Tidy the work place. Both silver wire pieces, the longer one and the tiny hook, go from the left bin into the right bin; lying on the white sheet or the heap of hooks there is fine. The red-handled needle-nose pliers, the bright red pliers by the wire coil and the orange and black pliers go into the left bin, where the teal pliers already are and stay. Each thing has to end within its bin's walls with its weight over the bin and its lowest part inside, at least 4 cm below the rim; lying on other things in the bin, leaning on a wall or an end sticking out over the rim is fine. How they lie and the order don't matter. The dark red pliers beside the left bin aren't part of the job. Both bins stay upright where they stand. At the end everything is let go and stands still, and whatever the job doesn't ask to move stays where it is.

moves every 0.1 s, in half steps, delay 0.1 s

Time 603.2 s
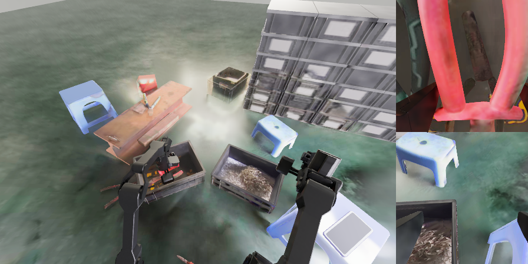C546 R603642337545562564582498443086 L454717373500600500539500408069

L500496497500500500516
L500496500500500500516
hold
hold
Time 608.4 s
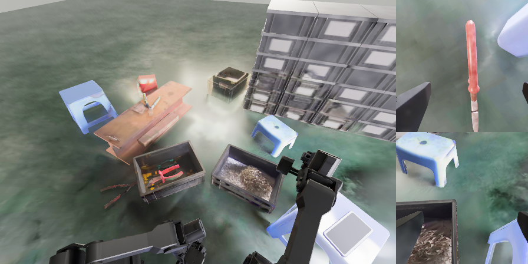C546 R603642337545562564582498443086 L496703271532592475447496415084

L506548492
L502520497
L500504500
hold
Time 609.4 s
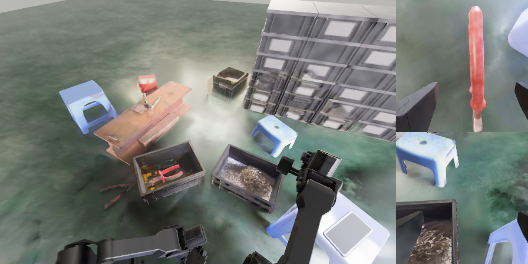C546 R603642337545562564582498443086 L497713270532592476448496414070

L501500498500500500460
L498500499500500500473
L500500500500500500487
L500500500500500500490
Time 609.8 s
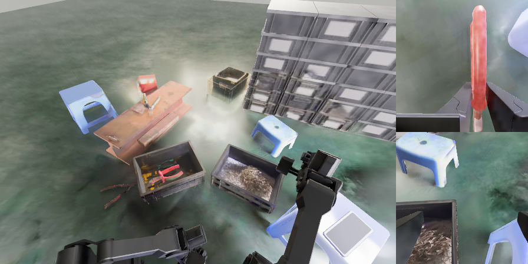C546 R603642337545562564582498443086 L497713270532592476449496414011

L500500500500500500490
L500500500500500500490
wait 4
L502490507499498502490
L512464524498492503490
L520432547499482504490
L518410560498478506490
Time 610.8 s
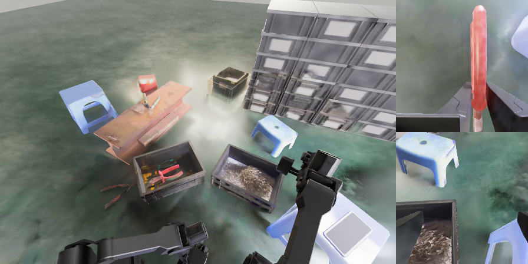C546 R603642337545562564582498443086 L499709273532592477452494412011

L510404561497476508490
L501414553498480506490
L496442532498486503490
L498476513499494502490
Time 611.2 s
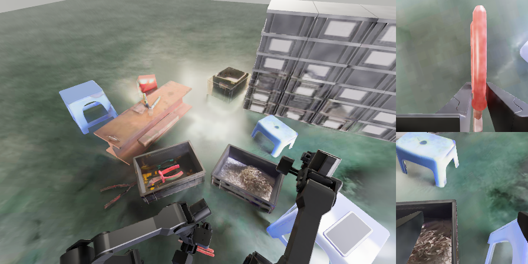C546 R603642337545562564582498443086 L501692284531593480466491406011

L499496502
hold
hold
hold
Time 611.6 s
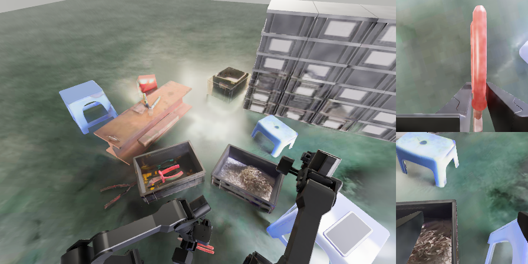C546 R603642337545562564582498443086 L500690285531593480467491406011

L503494510500498500490
L505486538502490501490
L505472575502480501490
L499462610502470501490
L486454638502464501490
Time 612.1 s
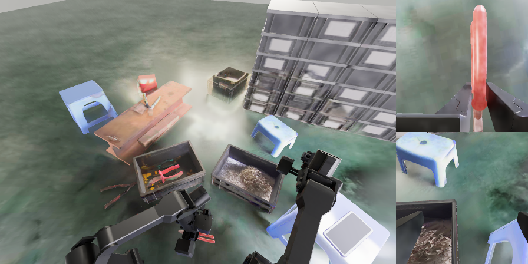C546 R603642337545562564582498443086 L501686295532593483477491403011

L468452660502460501490
L443454666499458502490
L420458664499456502490
L403464650499458502490
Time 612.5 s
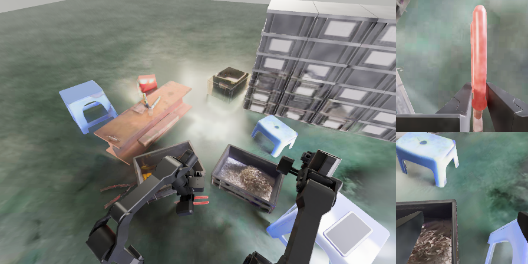C546 R603642337545562564582498443086 L493677327535594493505491401011

L395472631502462501490
L396480605500466500490
L417486573500474500490
L448492541500484500490
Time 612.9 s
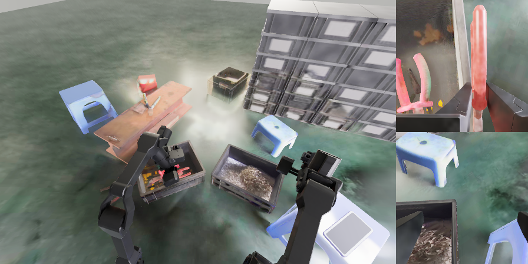C546 R603642337545562564582498443086 L473672351535594502530491405011

L479496515
L495498504
hold
hold
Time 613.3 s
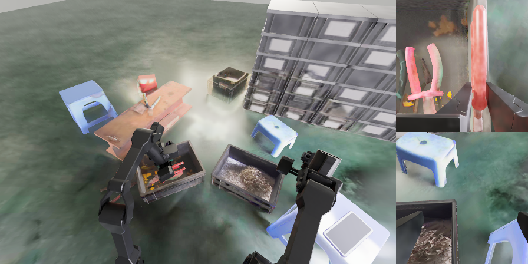C546 R603642337545562564582498443086 L469672355535594503535491407011

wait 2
L495522506493500502490
L484580518478500506490
L470646525462500512490
L458682517453500513490
L458672499456502510490
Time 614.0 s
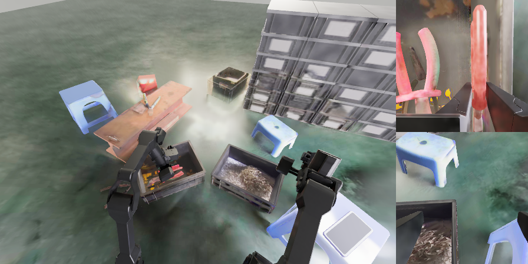C546 R603642337545562564582498443086 L465691358530594486536476410011

L470616490468502506490
L488550493486500502490
L500510497
hold
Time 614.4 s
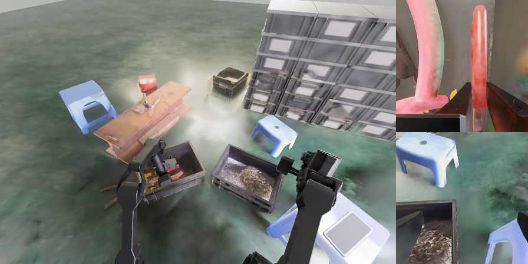C546 R603642337545562564582498443086 L460711357526592470536462415011

hold
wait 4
L498496499500500500520
L499492502500500500520
L499492502500500500518
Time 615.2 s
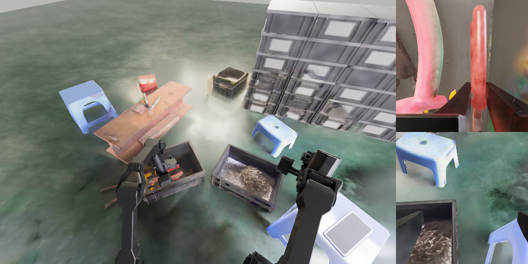C546 R603642337545562564582498443086 L460710357527592470536462415022

hold
hold
hold
hold
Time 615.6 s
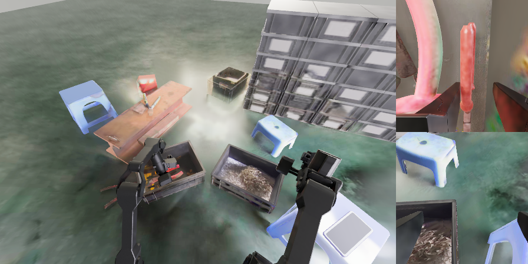C546 R603642337545562564582498443086 L460710357527592470536462415030

L493466517515500506500
L477386548546502519500
L466314564570500526500
L467328545562496523500
L484416515529496511500
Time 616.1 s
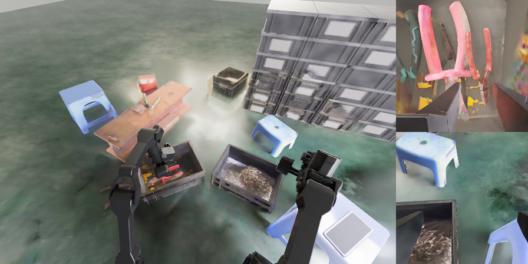C546 R603642337545562564582498443086 L456686366515599501538495408030

L496486502
L500504500
hold
hold
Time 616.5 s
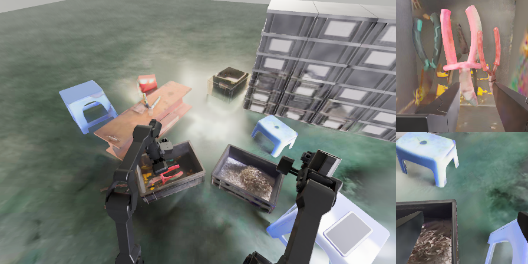C546 R603642337545562564582498443086 L454680367512599507539502408030

hold
hold
hold
hold
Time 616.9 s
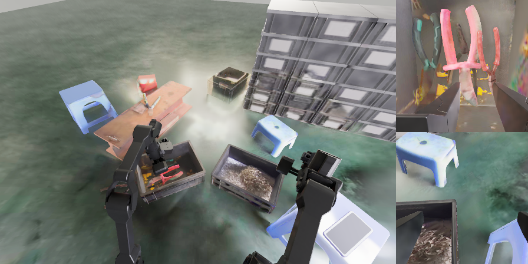C546 R603642337545562564582498443086 L454680367512599507539502408030

hold
hold
hold
hold
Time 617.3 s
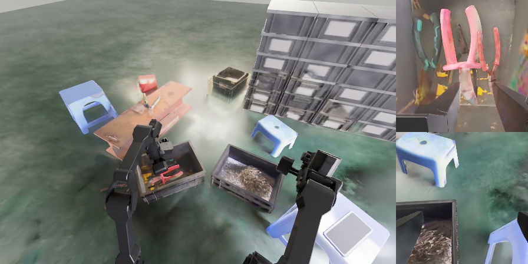C546 R603642337545562564582498443086 L454680367512599507539502408030

hold
hold
hold
hold
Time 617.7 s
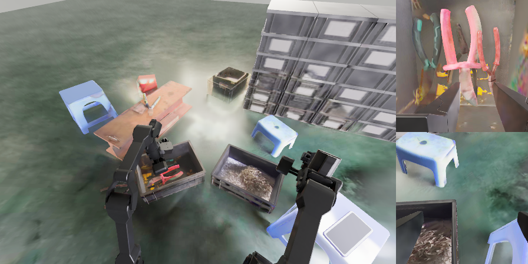C546 R603642337545562564582498443086 L454680367512599508539502408030

done
